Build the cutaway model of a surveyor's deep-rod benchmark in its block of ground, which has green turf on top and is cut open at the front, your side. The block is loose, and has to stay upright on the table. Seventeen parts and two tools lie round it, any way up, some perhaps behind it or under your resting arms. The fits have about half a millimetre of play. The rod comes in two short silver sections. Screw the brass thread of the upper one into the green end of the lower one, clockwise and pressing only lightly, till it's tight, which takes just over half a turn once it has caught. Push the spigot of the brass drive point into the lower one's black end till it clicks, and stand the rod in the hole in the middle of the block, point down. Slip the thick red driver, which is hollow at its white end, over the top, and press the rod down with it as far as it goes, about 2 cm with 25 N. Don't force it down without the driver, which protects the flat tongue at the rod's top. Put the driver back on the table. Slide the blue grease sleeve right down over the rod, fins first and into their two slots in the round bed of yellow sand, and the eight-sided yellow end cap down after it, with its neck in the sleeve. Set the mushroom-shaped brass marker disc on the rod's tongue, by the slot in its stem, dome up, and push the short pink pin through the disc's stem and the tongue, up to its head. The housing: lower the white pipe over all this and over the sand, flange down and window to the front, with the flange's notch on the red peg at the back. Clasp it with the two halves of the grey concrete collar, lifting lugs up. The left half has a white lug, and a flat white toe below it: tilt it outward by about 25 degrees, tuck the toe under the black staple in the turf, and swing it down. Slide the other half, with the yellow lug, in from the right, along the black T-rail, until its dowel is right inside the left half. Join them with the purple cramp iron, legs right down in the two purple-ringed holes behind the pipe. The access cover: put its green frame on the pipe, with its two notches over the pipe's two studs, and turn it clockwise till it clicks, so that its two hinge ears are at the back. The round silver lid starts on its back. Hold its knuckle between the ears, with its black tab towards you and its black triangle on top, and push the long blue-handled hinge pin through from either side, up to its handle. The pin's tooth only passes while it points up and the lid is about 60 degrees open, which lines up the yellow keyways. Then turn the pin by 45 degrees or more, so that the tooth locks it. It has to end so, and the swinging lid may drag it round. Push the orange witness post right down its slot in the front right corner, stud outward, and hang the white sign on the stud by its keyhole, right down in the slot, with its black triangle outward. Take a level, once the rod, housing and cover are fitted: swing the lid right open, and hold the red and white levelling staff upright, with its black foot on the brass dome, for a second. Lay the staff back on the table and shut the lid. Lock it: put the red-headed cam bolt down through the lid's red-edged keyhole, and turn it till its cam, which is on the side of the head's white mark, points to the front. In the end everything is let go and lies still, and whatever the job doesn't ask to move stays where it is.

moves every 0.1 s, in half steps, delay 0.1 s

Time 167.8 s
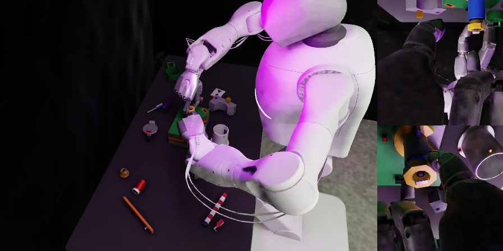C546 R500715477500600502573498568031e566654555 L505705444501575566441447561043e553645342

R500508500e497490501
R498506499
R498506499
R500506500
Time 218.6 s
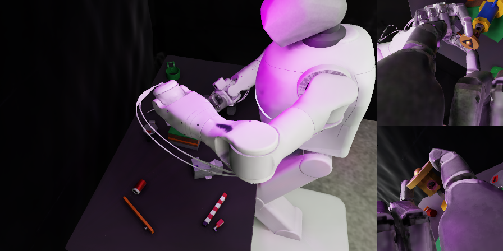C546 R501704476414451483481500598036e605691550 L496689453540589519437512576039e535636357

R500502500
R500502500
R500506500
R500508500e490494505
R498510499e488494504
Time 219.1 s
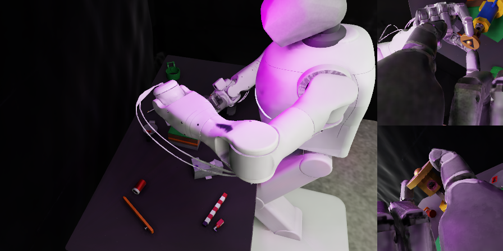C546 R501704476415451484481500598036e605691550 L496689453540589519437512576039e535636357

R498514499
R500500500
R500500500
R498488499
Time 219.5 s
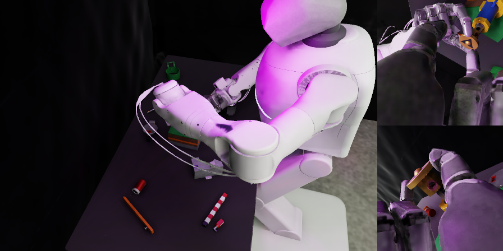C546 R501704476414451484481500598036e604690551 L496689453540589519437512576039e535636357

R498488499
R497494501
hold
hold
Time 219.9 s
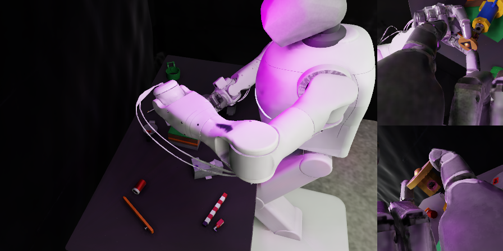C546 R501703476415451484481500598036e604689551 L496689453540589519437512576039e535636357

hold
R500486500
R500476500
R500472500
R500472500
R499472502
